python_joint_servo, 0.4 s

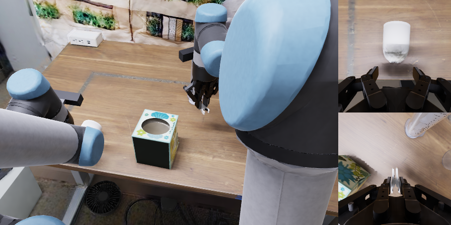R joints -166 -71 102 -121 -90 -23, 525 18 128, 0 0 -100, 60 -80 0, 18. L joints -181 -98 150 -157 -90 1, 340 379 72, 24 0 -97, -3 -100 -1, 70. Camera -119 0 713, 70 13 -70, 18 -98 -1
right.servo_j([-2.901, -1.237, 1.782, -2.114, -1.570, -0.398])
right.gripper.move(0.018)
left.servo_j([-3.159, -1.706, 2.623, -2.735, -1.572, 0.013])
left.gripper.move(0.070)

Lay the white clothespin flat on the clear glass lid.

right.servo_j([-3.103, -1.086, 1.517, -2.003, -1.570, -0.406])
right.gripper.move(0.000)
